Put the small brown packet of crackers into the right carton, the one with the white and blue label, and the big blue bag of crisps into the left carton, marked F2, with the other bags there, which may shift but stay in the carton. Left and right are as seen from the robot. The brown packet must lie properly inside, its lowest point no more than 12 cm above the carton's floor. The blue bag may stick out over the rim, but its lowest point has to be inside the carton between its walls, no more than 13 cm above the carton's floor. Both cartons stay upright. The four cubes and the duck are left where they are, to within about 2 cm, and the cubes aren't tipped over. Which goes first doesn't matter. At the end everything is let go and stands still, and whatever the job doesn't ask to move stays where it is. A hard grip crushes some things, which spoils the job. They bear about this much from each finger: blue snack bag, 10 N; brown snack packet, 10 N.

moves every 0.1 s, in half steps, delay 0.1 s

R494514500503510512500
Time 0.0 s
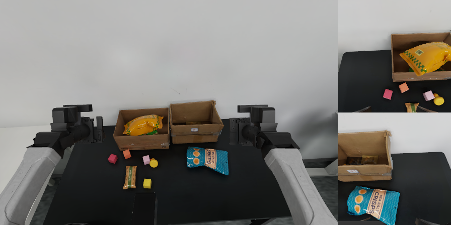C546 R565647352504567574600497497074 L416644361503565576600500497074

R486528499505520522500
R482546493505530532500
R477564483500534538500
R477568485498538540500
R475568485498538542500
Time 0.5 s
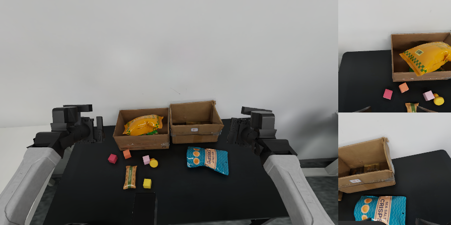C546 R562651354505562579597514483074 L416644361503565576600500497074

R475566487500538542500
R477566485500540542500
R475566485500540540500
R475564485500540540500
R477564485500540540500
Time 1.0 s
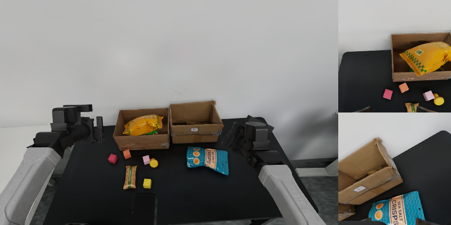C546 R557659354507559581585538464074 L416644361503565576600500497074

R481566485500540542500
R481566485500540542500
R481566485500540542500
R479566485500540540500
R481566485502540540500
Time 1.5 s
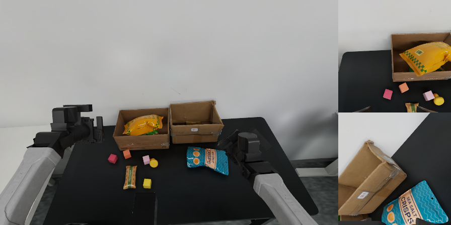C546 R552667354511556582564559451074 L416644361503565576600500497074

R483566485502542540500
R487566485500542540500
R487566485500542540500
R487568485500542540500
R489582482498542540500
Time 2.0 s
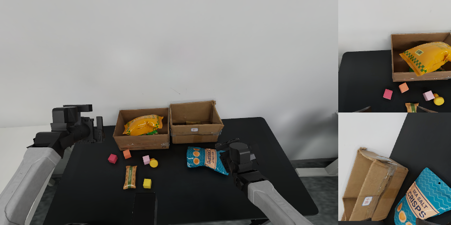C546 R547673355514553583535576445074 L416644361503565576600500497074

R493588482498542540500
R499600482496542538500
R505602480496538534500
R509594478493532526500
R511584475493526520500
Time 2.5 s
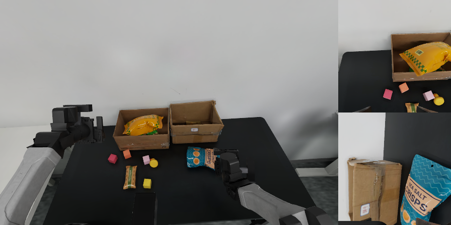C546 R545686355519554582504583445074 L416644361503565576600500497074

R509572478493522516500
R509568478493518512500
R509562476492514510500
R509556474492512508500
R509552474490510506500
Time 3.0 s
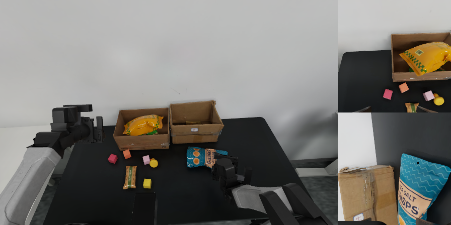C546 R546693356522554582491584447074 L416644361503565576600500497074

R507550474490510504500
R507550476490508504500
R507548476492508504500
R509544474490506502500
R509538472490506498500
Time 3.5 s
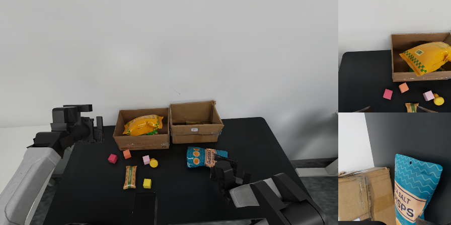C546 R546696356522554581485584448074 L416644361503565576600500497074

R507532474490504498500
R507530476490502498500
R507530476490502498500
R507530476490502496500
R505526480492502496500
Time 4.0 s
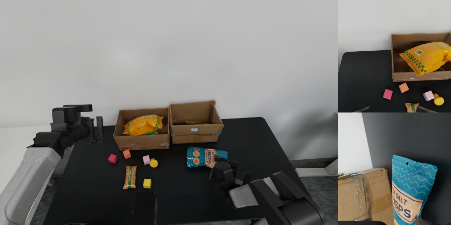C546 R546698354523556580485583446074 L416644361503565576600500497074

R503516486
R502508494
R502504498
hold
hold
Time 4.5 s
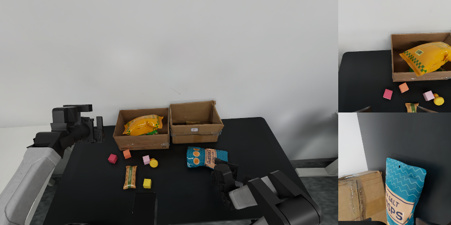C546 R547700353524557578485582445074 L416644361503565576600500497074

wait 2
R496514506
R495528512
R495538516500500502500
R495536520
R495524528
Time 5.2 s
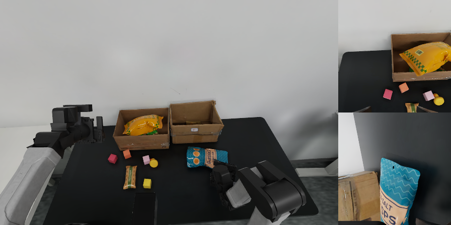C546 R546707354525558578485581444074 L416644361503565576600500497074

R498514536
R498500548506498504500
R500496552506494504500
R503494556506484502500
R501492556504476502500
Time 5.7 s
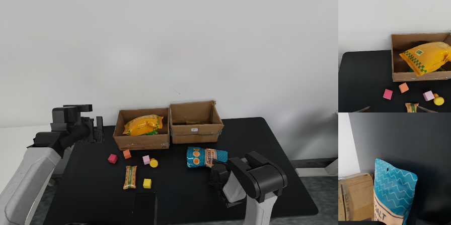C546 R547710359524558578485582444074 L416644361503565576600500497074

R497492556502468502500
R491492556502464502500
R489492557502462500500
R486492555502462500500
R488492539502470500500
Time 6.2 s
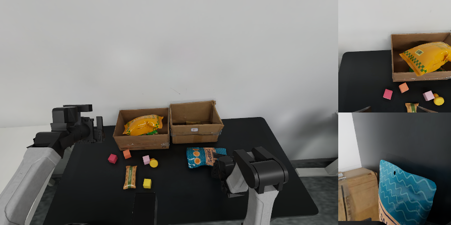C546 R549711368512558580492581442074 L416644361503565576600500497074

R490492535504472500500
R491494532502474500500
R498494534502476500500
R497488532504480500500
R497490530508486500500
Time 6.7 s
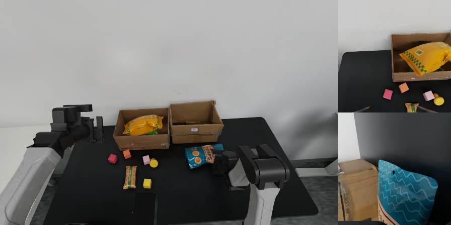C546 R548711372502559581499581441074 L416644361503565576600500497074

R497494530510490502500
R499496530512492501500
R501494532514494501500
R503492528512496499500
R505492522508496500500
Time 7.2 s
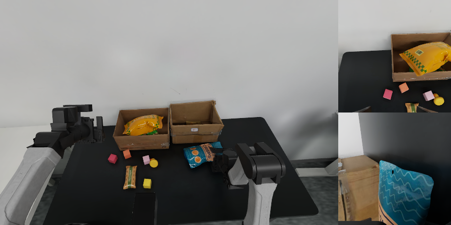C546 R547711375500555584500584445073 L416644361503565576600500497074

R505494518504496500500
R505494516
R505492516
R505492516
R505494514
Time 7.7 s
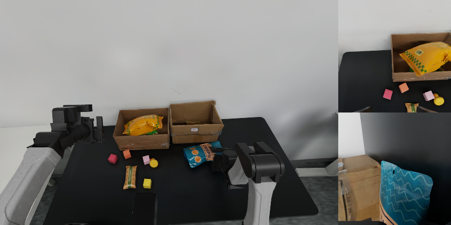C546 R547711376499554584500584446073 L416644361503565576600500497074

R504494510
R502496504
hold
hold
hold
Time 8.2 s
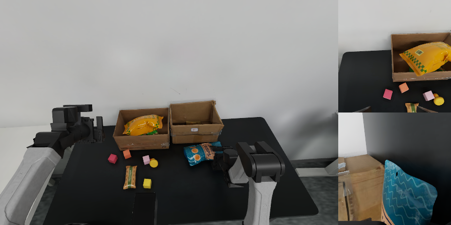C546 R547711377498553585501585447073 L416644361503565576600500497074

R500500508
R501502516
R501502522
R501502522
R503502520
R503502520
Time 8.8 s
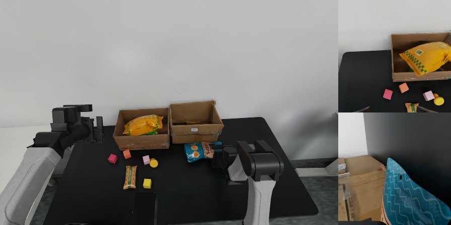C546 R547711381498553585501585447073 L416644361503565576600500497074

R503502522
R501500524
R501498518
R502498510
R502496504502502498495
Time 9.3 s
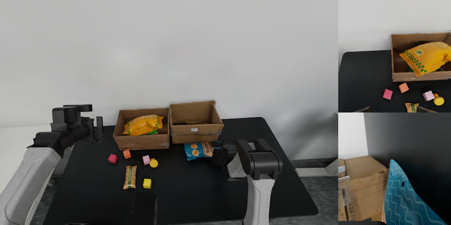C546 R547711384498553585501585447073 L416644361503565576600500497074

R502492502502502498495
R502490502504502498495
R502486500504502500495
R502484500506502500495
R502480498508502500495
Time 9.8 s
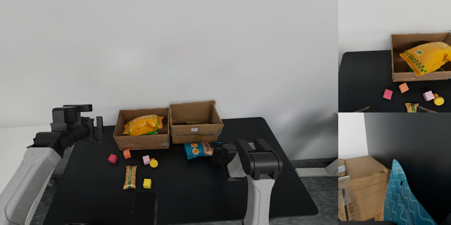C546 R547711384498553585502585447060 L416644361503565576600500497074

R502478496510502500495
R502480492510502500495
R502482490508502500495
R501484488506502500495
R501484486506502500495
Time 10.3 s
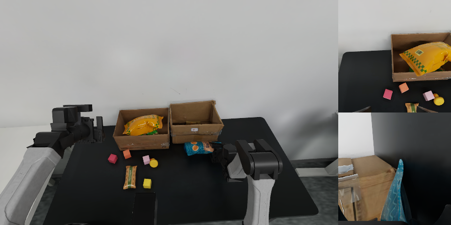C546 R547709384498549587502587451048 L416644361503565576600500497074

R501480488508502500495
R502482490506502500495
R502484492506502500495
R502484494504502500495
R502486494504502500495
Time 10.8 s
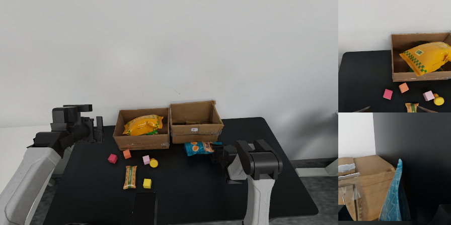C546 R547708383498547588502588453045 L416644361503565576600500497074

R502486494504502500495
R502486494504502500507
R502486496
R502484500
R500486502
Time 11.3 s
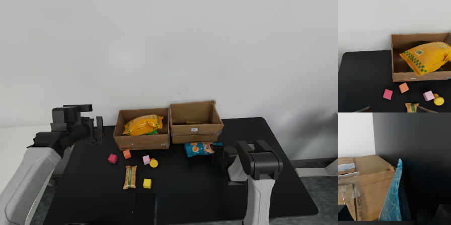C546 R548708382498547588502588453044 L416644361503565576600500497074

R500488504
R500494502
hold
hold
hold
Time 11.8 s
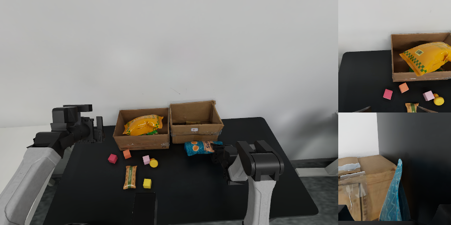C546 R548706382498545589502589455044 L416644361503565576600500497074

R499482476500492496500 L508504498502508498500
R500462454502482490500 L516506495506514494500
R500458456503480488500 L518508493506516494500
R498454454505474486500 L523518483502520494500
R491460442501470486500 L523526483502524494500
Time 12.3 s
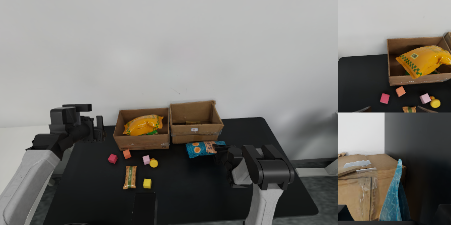C546 R549698376496543590509590457044 L418642361509561579600497491074

R490470446499472488500 L519528485500522494500
R486460447505468486500 L523528483502524494500
R483456443505464484500 L527528483504526494500
R486470451503468488500 L523526483502522494500
R476468461509464486500 L523526483502524494500
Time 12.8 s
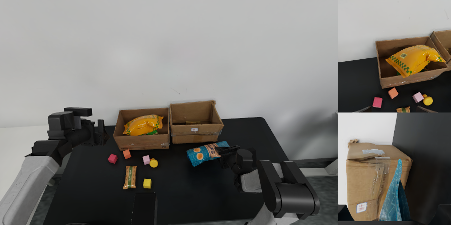C546 R549689365486541590524590462044 L422644359521556580597493479074

R468474461509460484500 L527526485502526492500
R456476460513456481500 L531530481504530492500
R451472470519454479500 L533530478504532492500
R445478474519452479500 L535530476506534490500
R441480475519450479500 L535528478506534490500
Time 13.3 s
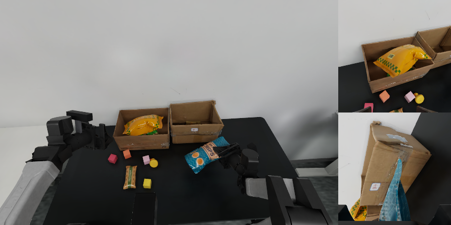C546 R544682360471534590541589479044 L427646358536550578593489464074

R437478475519448479500 L537528478506534490500
R433472477521446477500 L537528476506534490500
R433464483525446477500 L537528476506534490500
R435454489529448479500 L535528474506534490500
R438452491531448479500 L535526476506534490500
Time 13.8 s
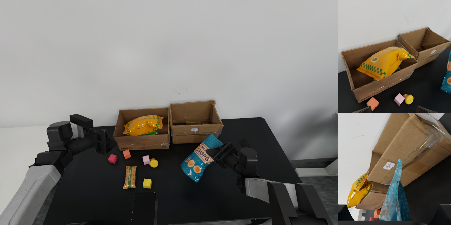C546 R534678356452529582555583502044 L433647356554542573584486447074

R437456487529448479500 L535528474506534490500
R435458487531448481500 L535526474508534490500
R435458487533450482500 L535530474506532490500
R435460487533450482500 L535532474506532490500
R435462487533450484500 L535532474504532490500
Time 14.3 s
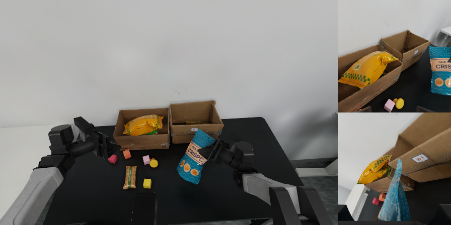C546 R524672353434524571560573532044 L439648353569532565571486431074

R435462487535452486500 L533534474503532488500
R435466487536452488500 L533536476501534488500
R435472487536452490500 L531540475499534488500
R433476489536452490500 L531540475502532490500
R433484489534454492500 L531538473502532490500
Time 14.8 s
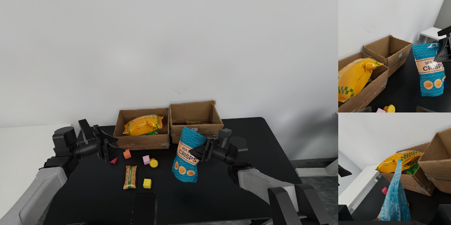C546 R513665350418515556553558562044 L444650351582523553556488418074

R431488487534454494500 L533536472501532488500
R431490487534454496500 L533536472501532488500
R431494487534454496500 L533538470499532488500
R431494487534454498500 L535538468499534488500
R431494487534454498500 L537538466499534488500
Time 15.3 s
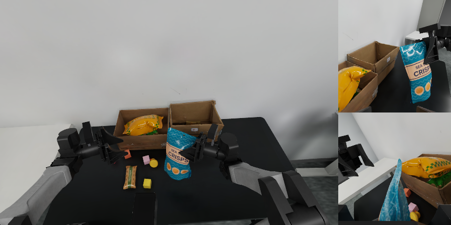C546 R502662349407505536535539585044 L448651350591514540541492409074

R431496485534454498500 L538538464497534488500
R433496485534454498500 L536536462495534488500
R451502488524466497500 L529534467490526490500
R456502490522470497500 L527534467490524492500
R458502492522470499500 L525532469490522492500
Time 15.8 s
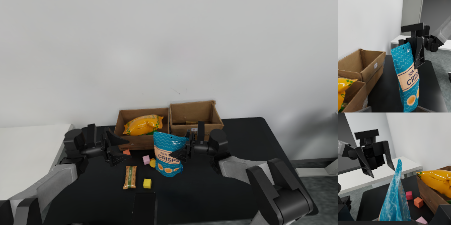C546 R492660346401501516515521597044 L453653348596506526526497403074

R456504494522470499500 L525532471492522492500
R468510493516476499500 L519532471486518495500
R470508493514478499500 L517532471482516495500
R472508495512480497500 L517530473486514495500
R470506497512480497500 L517530475488514495500
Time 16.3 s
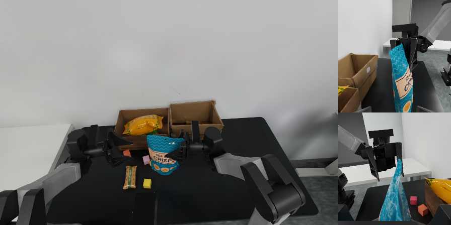C546 R487659346400500504504510599044 L456653347598502517517503402074

R470508497512480499500 L517534471482514495500
R470510497512480499500 L515534471480514497500
R472512495512480497500 L515532471480514497500
R476510497510484498500 L513530475484512497500
R482510499508486500500 L511528477482510497500
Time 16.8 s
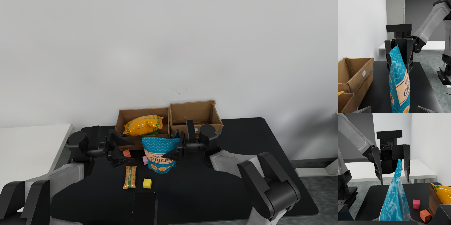C546 R483658345400500497497503600044 L457654346599500512512505401074

R486512501504490500500 L509532476476508499500
R486514501500490500500 L509530476476506499500
R488512501500492500500 L507526478484506501500
R488512501498492498500 L507524480488506501500
R490510498498494498500 L505518486492504500500
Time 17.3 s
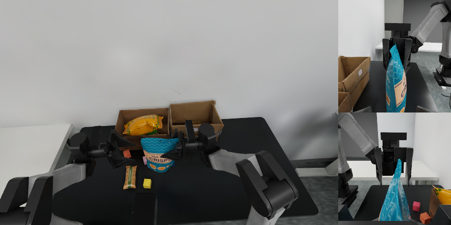C546 R482659345400500494494502600044 L458656344600500509509496401074

R494506500 L504510492
R496502500 L502506498
L500504500
hold
hold
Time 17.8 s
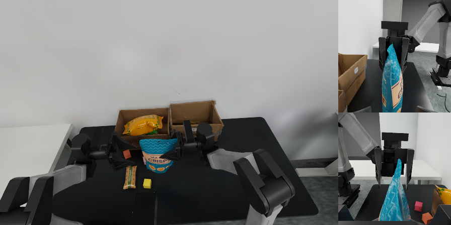C546 R481659345400500492492501600044 L458657343600500508508495400074

hold
hold
hold
L520508503502498500500
L540518506506496500500
L554518508504494500500
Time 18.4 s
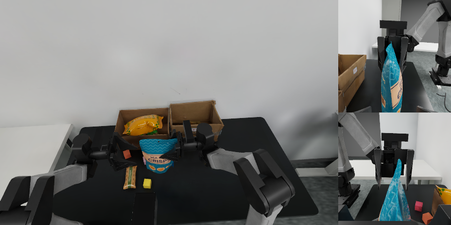C546 R481660345400501492492502600044 L462659342600500506506497400074

L553512516502490500500
L549502522502488500500
L543496524504488500500
L533492525504488500500
L527488527506490500500
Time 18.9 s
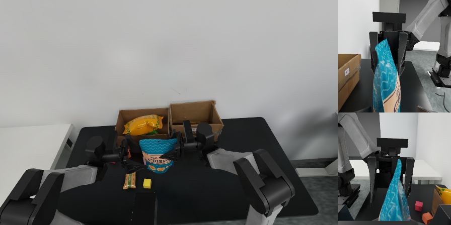C546 R481660345400501492492502600044 L472662341600501506506495400074

L525486527506490500500
L523484527506492498500
L521480529508492498500
L519478527508494498500
L517474525508494498500
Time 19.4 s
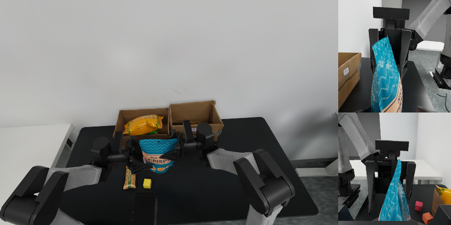C546 R481660345400501492492502600044 L476664341600502508508494400074

L513474523508494498500
L509476522508496498500
L507478522508496498495
L507478522508496498495
L507478520508496498495
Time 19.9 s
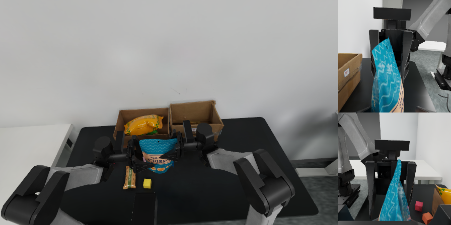C546 R481660345400501492492502600044 L477663342600502509509495401067

L509476518508496498495
L507480516506498498495
L504486510504498498495
L502492508502498498495
L504492506502498498495
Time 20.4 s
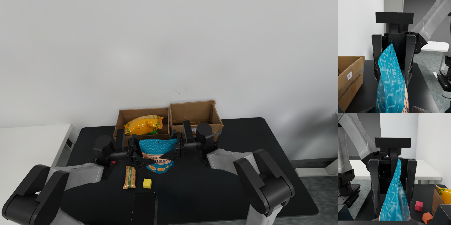C546 R481660345400501492492502600044 L478661344599502510510497401054

L504492506502500500495
L504492504502500500495
L504492504502500500495
L502494502502500498495
L502494502502500498495
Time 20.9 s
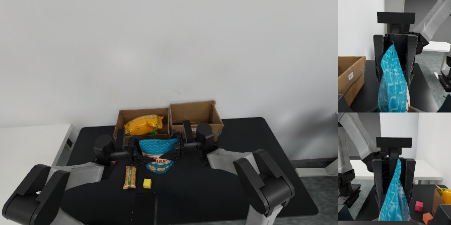C546 R481660345400501492492502600044 L479661345599502511511497401045

L502494502502500500495
L502494500500500500495
L502494500500500500495
L500494500502500498495
L500494500502500500495
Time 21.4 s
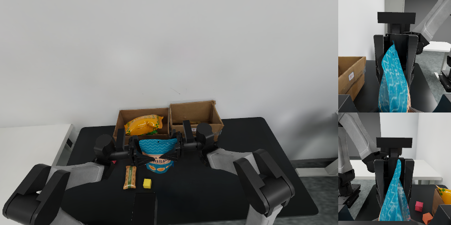C546 R481660345400501492492502600044 L479661345599502511511498401041

L500496500500500500495
L500496500502500500507
L502496500
L500496500
L500496498
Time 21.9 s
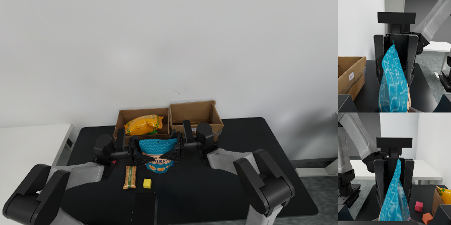C546 R481659345400500492492502600044 L479661345599502511511498401041

R502502500500500500530 L500496498
R504502500500500500530 L502496498
R504502500500500500518 L500494502
R504502498 L496494504
R528502499 L468488501
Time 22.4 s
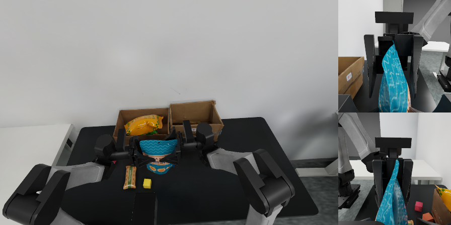C546 R481659345400500492492502600074 L479661344600501509509498400041

R554502502 L440484499
R572502501500504498500 L422472504
R578504490498508496500 L418470504498500498500
R555498479 L444478499
R545492478506508498500 L452468508
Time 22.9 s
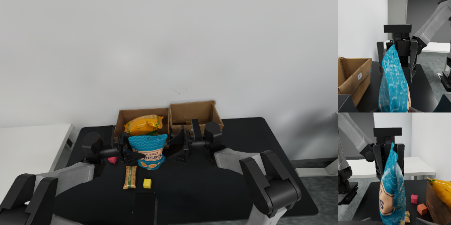C546 R492661347400502498498504600074 L467655347599500514514499401041

R545496478504516496500 L455454516498504498500
R549498480504522494500 L449444524498500498500
R549496488506528494500 L447440526
R550498494506532494500 L447442526494500498500
R550502494504534492500 L447444526494500498500
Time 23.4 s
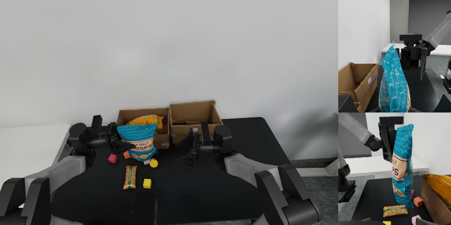C546 R500659344401505509509504599074 L458643354599499516516502401041

R552506496502538492500 L447450532492498498500
R554506496504540490500 L450458538490498498500
R552508498502538490500 L454472542486498497500
R554510498502538490500 L458482552482498497500
R556512497502540490500 L461488560476496497500
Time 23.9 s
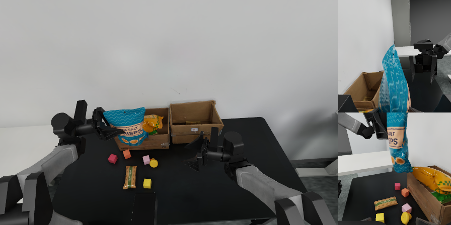C546 R508659342405511530530503595074 L449628362598497518518510402041

R552514496500536490500 L465496558476496497500
R538512500500526494500 L467498566484494501500
R524512503500516496500 L471504577486494501500
R516518499498510496500 L474508579498494504500
R512516495498506498500 L478512589508492506500
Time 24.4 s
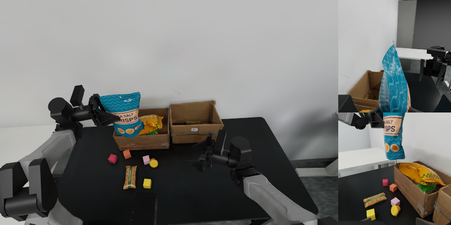C546 R513659342411514543543501590074 L445623374598498520520495402041

R512516493 L480514599516492507500
R510514492 L481516607520490509500
R508510494 L483524611520490509500
R504502498 L485528613520490509500
L489530605516492507500
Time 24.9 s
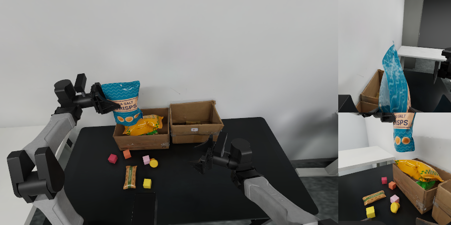C546 R514661341411515544545502589074 L442621391597501524524501403041

L495542600510492506500
L498550598506494506500
L500554584
L500564580
L499566574
